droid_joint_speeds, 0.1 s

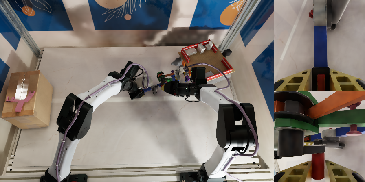R joints 2 108 64 -12 -51 16, 414 -158 93, 33 80 -51, 21 -59 -78, 15. L joints -34 133 106 -36 17 31, 426 -42 42, 19 -47 -86, -93 -36 0, 18. Camera -37 -10 905, 48 -1 -88, -2 -100 0

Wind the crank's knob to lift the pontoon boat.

[0.04, 0.06, -0.03, 0.13, -0.08, 0.10, 0.88, 0.00, 0.00, 0.00, 0.00, 0.00, 0.00, 0.93]
